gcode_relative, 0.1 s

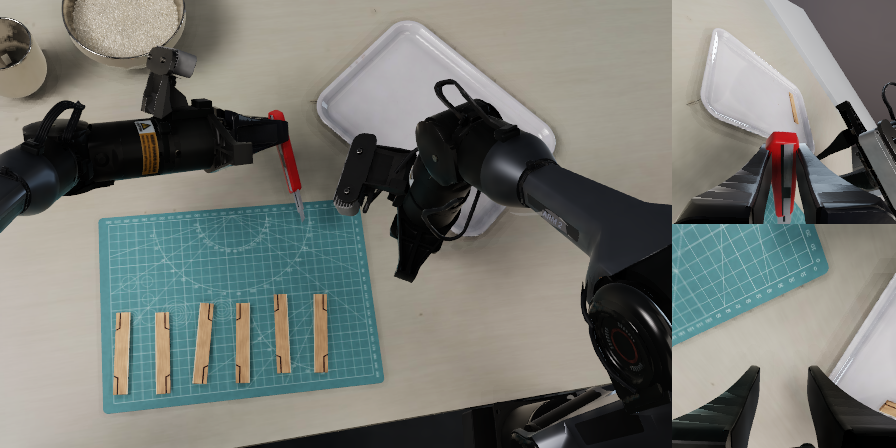R 248 -216 57, -1 0 -100, 87 -50 -1, 33. L 360 -69 109, 14 -95 -29, -58 -31 75, 16. Camera -2 -1 850, 31 -15 -94, -16 -98 10

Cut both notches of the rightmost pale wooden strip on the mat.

T1 G91 G1 X-9.1 Y13.0 Z0.0 A-1.4 B0.4 C12.2 S34.2
T2 G91 G1 X0.0 Y0.0 Z0.0 A0.0 B0.0 C0.0 S0.0
